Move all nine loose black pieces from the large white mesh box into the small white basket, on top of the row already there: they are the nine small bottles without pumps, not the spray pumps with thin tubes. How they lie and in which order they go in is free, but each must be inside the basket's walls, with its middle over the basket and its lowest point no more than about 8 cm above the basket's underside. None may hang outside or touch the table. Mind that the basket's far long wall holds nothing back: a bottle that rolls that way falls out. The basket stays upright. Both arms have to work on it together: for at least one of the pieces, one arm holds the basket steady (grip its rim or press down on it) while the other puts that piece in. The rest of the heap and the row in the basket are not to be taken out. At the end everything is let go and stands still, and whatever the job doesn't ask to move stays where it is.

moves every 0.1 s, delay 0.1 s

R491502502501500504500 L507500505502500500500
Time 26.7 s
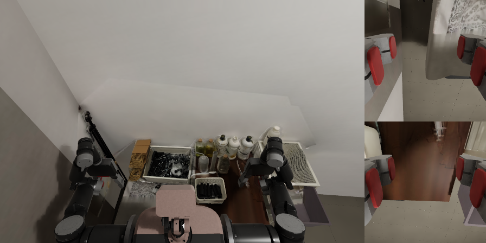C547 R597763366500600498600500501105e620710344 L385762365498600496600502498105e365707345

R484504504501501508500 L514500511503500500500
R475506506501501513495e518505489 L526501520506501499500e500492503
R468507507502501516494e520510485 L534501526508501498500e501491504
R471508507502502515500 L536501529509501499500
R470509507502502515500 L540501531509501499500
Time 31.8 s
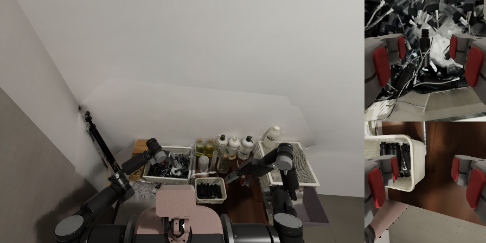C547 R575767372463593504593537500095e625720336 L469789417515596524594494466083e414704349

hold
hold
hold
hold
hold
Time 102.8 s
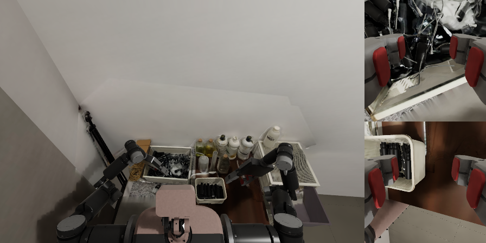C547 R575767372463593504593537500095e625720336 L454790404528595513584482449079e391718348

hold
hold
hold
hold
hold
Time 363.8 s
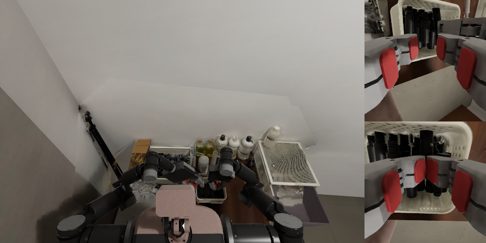C547 R548785370500600499600500500012e587721347 L518762364556583501583444498039e417715345

hold
hold
hold
hold
hold
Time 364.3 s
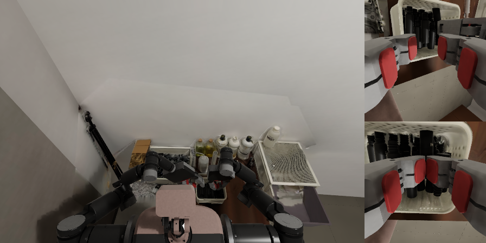C547 R548785370500600499600500500012e587721347 L518762364556583501583444498040e417715345

hold
hold
hold
hold
hold
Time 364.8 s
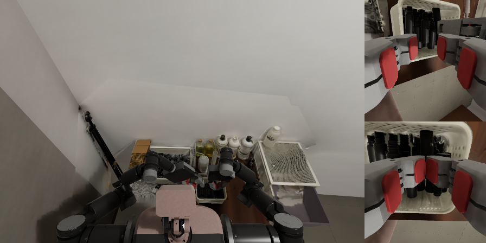C547 R548785370500600499600500500012e587721347 L518762364556583501583444498036e417715345

L500500500500500500505
hold
hold
hold
L500500500500500500507
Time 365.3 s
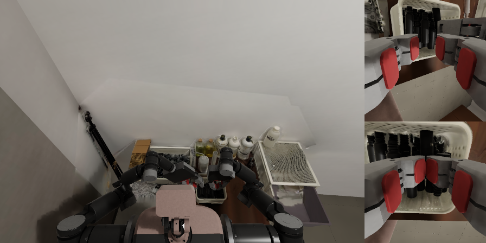C547 R548785370500600499600500500012e587721347 L518762364556583501583444498033e417715345

hold
R500501500500500500506
R500502500500501500506
L500500500500500500506
R500502500
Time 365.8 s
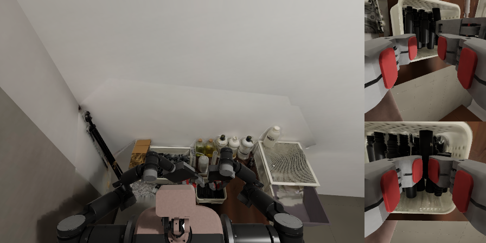C547 R548786370500600499600500499017e587721347 L518762364556583501583444498040e417715345

R500503500
R500502500
R500502500 L500500500500500500506
R500503500
R500500500
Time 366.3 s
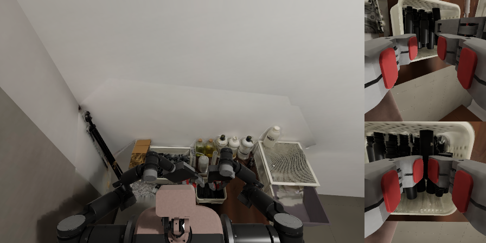C547 R548786370500600499600500499017e587722347 L518762364556583501583444498040e417715345

R500500500 L500500500500500500505
hold
hold
hold
L500500500500500500506
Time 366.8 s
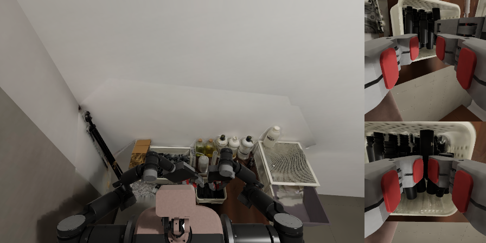C547 R548787370499600499600501499017e587722347 L518762364556583501583444498037e417715345

hold
hold
hold
L500500500500500500507
R500500499
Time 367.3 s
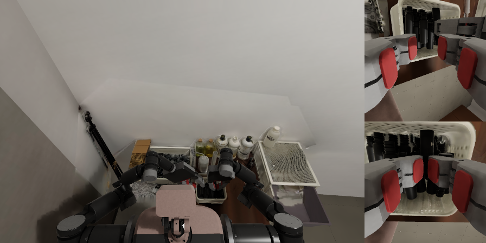C547 R548787370499600499600501499017e587722347 L518762364556583501583444498041e417715345

R500500498
R500500496
R500500494 L500500500500500500505
R500500493
R500500493
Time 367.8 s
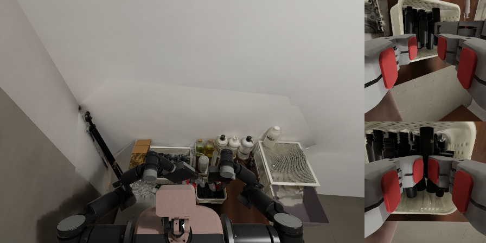C547 R548787369499600500600501498017e587723346 L518762364556583501583444498037e417715345

R500501493
R500501493e496508496 L500500500500500500505
R500500496e496506497
R500500495
R500500495 L500500500500500500505
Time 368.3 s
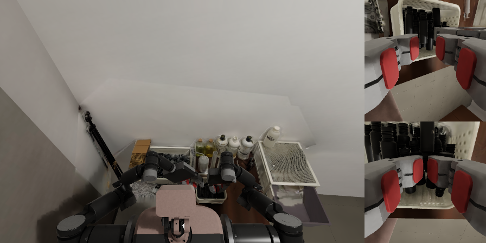C547 R548787366500600500600500499017e586725345 L518762364556583501583444498036e417715345

R500500495
R500500496
R500500496
R500500496 L500500500500500500506
R500500496
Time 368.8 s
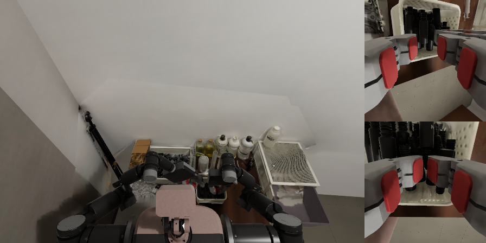C547 R548787364500600500600500498017e585726344 L518762364556583501583444498040e417715345

R500500498
R500500498
R500500498 L500500500500500500507
R500500497
R500500497
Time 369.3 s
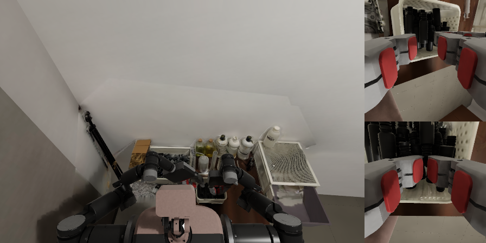C547 R548787363500600500600500498017e585727344 L518762364556583501583444498039e417715345

R500501497e505499501
R501500498e506499501 L500500500500500500506
R502500498
R500500498
R500500498
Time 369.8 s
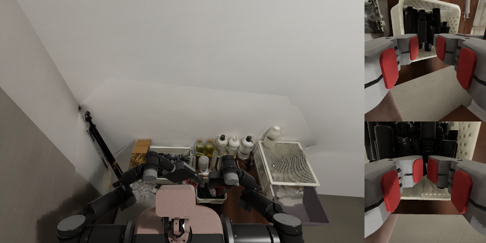C547 R548787361499600499600501498017e586727344 L518762364556583501583444498036e417715345

R500500497 L500500500500500500506
R500500497
hold
hold
L500500500500500500506
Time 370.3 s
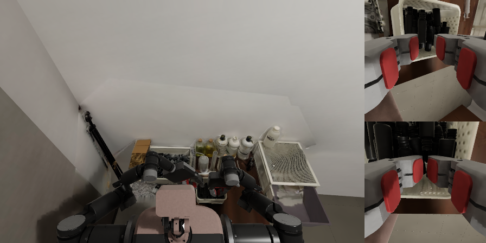C547 R548787360500600500600500498017e586727344 L518762364556583501583444498038e417715345

hold
hold
hold
L500500500500500500505
hold
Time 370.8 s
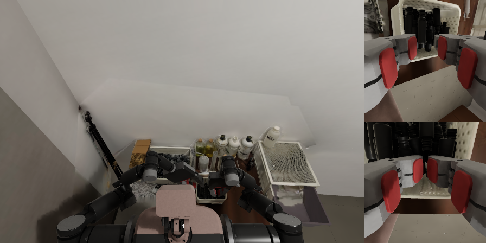C547 R548787360500600500600500498017e586727344 L518762364556583501583444498040e417715345

hold
L500500500500500500505
hold
hold
hold
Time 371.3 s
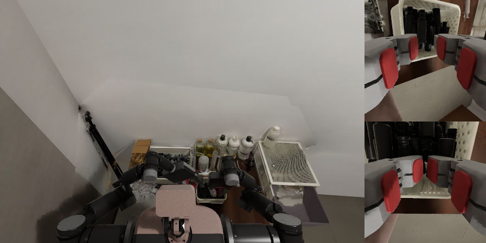C547 R548787360500600500600500498017e586727344 L518762364556583501583444498036e417715345

L500500500500500500507
hold
hold
hold
L500500500500500500506
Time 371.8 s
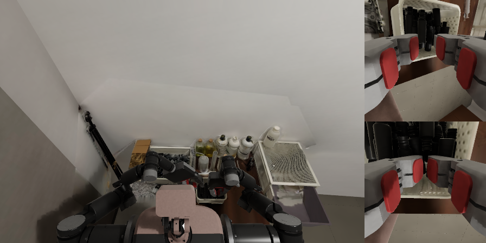C547 R548787360500600500600500498017e586727344 L519762364556583501583444498038e417715345

hold
hold
hold
L500500499500500500505
hold
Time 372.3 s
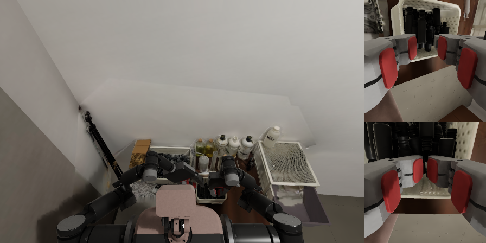C547 R548787360500600500600500498017e586727344 L519762364556583501583444498041e417715345

hold
L500500500500500500505
hold
hold
hold
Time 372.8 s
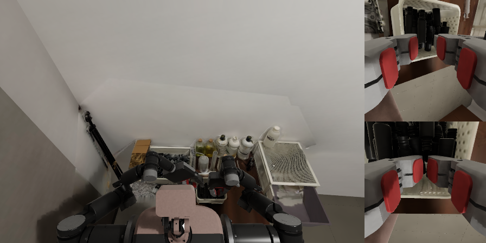C547 R548787360500600500600500498017e586727344 L519762364556583501583444498036e417715345

L500500500500500500506
hold
hold
hold
L500500500500500500507
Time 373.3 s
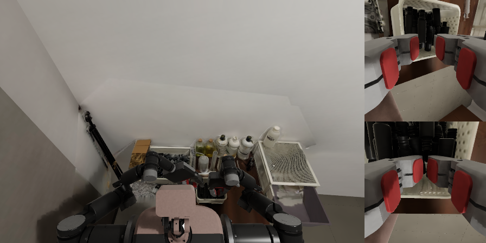C547 R548787360500600500600500498017e586727344 L519762364556583501583444498037e417715345

hold
hold
hold
L500500500500500500505
hold
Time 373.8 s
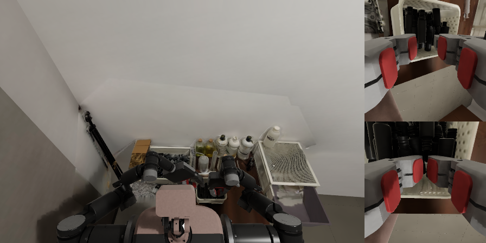C547 R548787360500600500600500498017e586727344 L519762364556583501583444498040e417715345

hold
hold
hold
hold
hold
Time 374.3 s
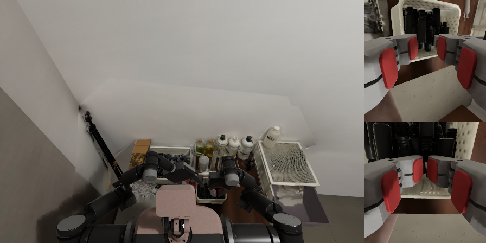C547 R548787360500600500600500498017e586727344 L519762364556583501583444498037e417715345

L500500500500500500505
hold
hold
hold
L500500500500500500506
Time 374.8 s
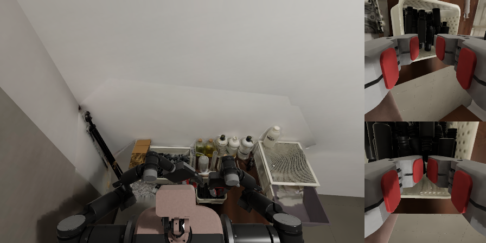C547 R548787360500600500600500498017e586727344 L519762364556583501583444498037e417715345

hold
hold
hold
L500499500500500500507
hold
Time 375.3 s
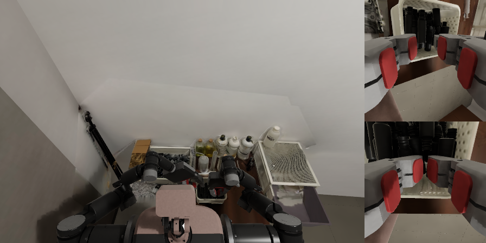C547 R548787360500600500600500498017e586727344 L519762364556583501583444498040e417715345

hold
hold
L500500500500500500506
hold
hold
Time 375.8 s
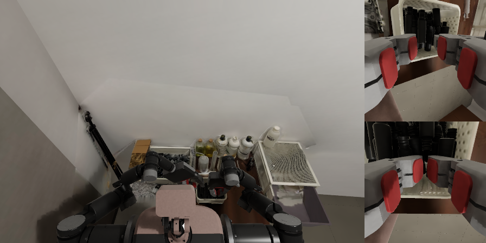C547 R548787360500600500600500498017e586727344 L519762364556583501583444498037e417715345

hold
L500500500500500500506
hold
hold
hold
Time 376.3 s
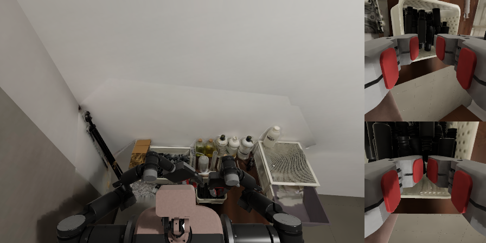C547 R548787360500600500600500498017e586727344 L519762364556583501583444498036e417715345

hold
hold
hold
hold
hold
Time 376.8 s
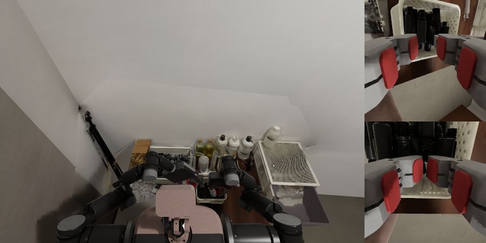C547 R548787360500600500600500498017e586727344 L519762364556583501583444498039e417715345

hold
hold
hold
hold
hold
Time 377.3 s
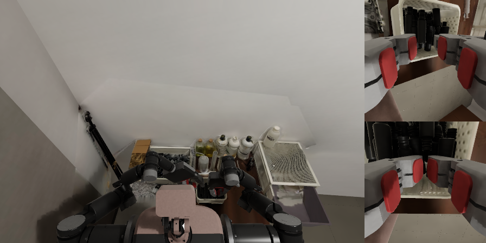C547 R548787360500600500600500498017e586727344 L519762364556583501583444498040e417715345

hold
R500492501 L493498499500500500513
R500485503 L486496499500500500512
R499484510501500499509 L482495499500500500513
R499486515501500498509 L480495498500500500513
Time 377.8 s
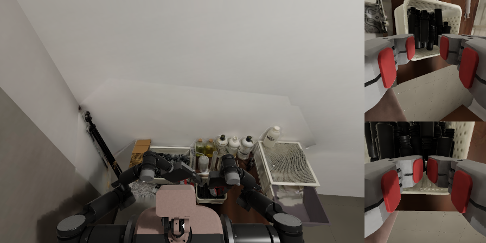C547 R548784361501600500600499499020e585724345 L515761364556583501583444497052e415715346

R499492521500500497510e500477510 L484495498500500500509
R499497526500500496509e499477510 L488496499500500500507
R501499528500500495510 L494498500
R501499527500500495507 L499500500500499500505
R500499520501500496505
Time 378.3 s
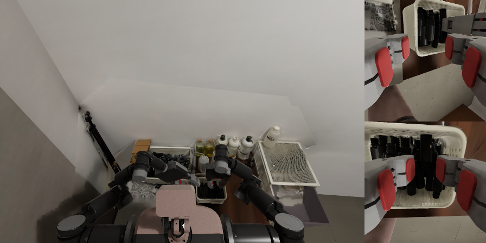C547 R548781372507600499600493499041e582714349 L509759363556583501583444498066e411717347

R500499514501500497505 Le497497502
R500500507 Le497497502
R500500502
hold
hold
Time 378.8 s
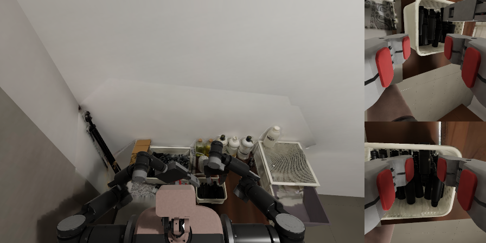C547 R548781377510599499599490499044e580710351 L508760363556583501583444499064e410717347

L500500500500500500505
hold
hold
hold
L500500500500500500505
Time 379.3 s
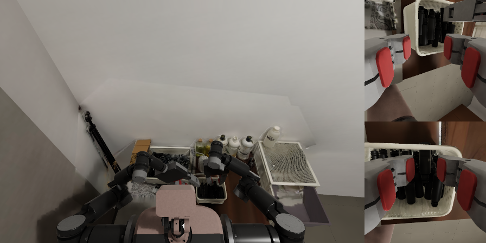C547 R548781377510599499599490499044e580710351 L508760363556583501583444499064e410717347

hold
hold
L500500500500500500505
hold
hold
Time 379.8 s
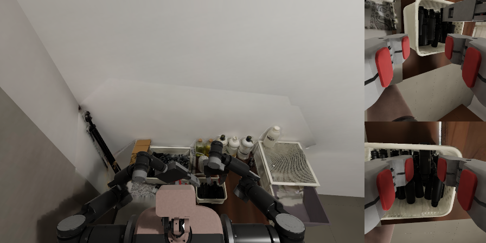C547 R548781377510599499599490499045e580710351 L508760363556583501583444499063e410717347

hold
L500500500500500500505
hold
hold
hold
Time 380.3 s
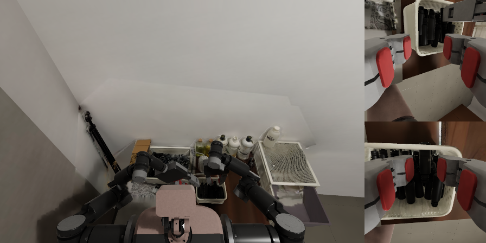C547 R548781377510599499599490499044e580710351 L508760363556583501583444499061e410717347

hold
hold
hold
L500500500500500500506
hold
